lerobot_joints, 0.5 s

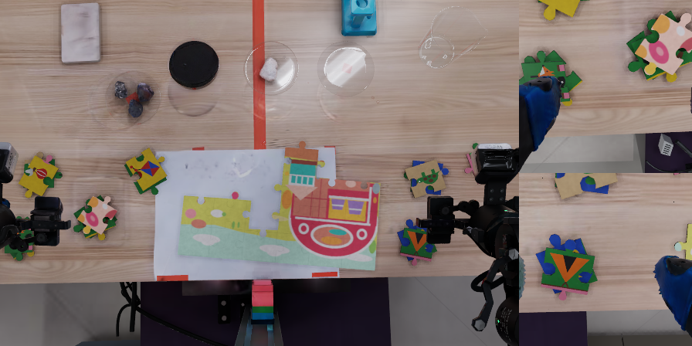R joints -24 32 16 113 33 0 -76, 189 -280 124, 27 -3 -96, -1 -100 3, 67. L joints 36 -67 -12 105 -65 6 54, 201 317 133, 26 -3 -96, -7 -100 1, 65. Camera 160 3 848, 11 0 -99, -2 -100 0
{"right_j1.pos": -24.2, "right_j2.pos": 32.5, "right_j3.pos": 16.4, "right_j4.pos": 113.4, "right_j5.pos": 33.0, "right_j6.pos": 0.5, "right_j7.pos": -76.5, "right_grip.pos": 71, "left_j1.pos": 36.4, "left_j2.pos": -66.6, "left_j3.pos": -11.6, "left_j4.pos": 104.6, "left_j5.pos": -65.5, "left_j6.pos": 6.3, "left_j7.pos": 54.2, "left_grip.pos": 69}

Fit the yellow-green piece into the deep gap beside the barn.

{"right_j1.pos": -24.2, "right_j2.pos": 32.5, "right_j3.pos": 16.4, "right_j4.pos": 113.4, "right_j5.pos": 33.0, "right_j6.pos": 0.5, "right_j7.pos": -76.5, "right_grip.pos": 70, "left_j1.pos": 36.4, "left_j2.pos": -65.9, "left_j3.pos": -11.0, "left_j4.pos": 100.3, "left_j5.pos": -65.5, "left_j6.pos": 5.4, "left_j7.pos": 52.1, "left_grip.pos": 70}
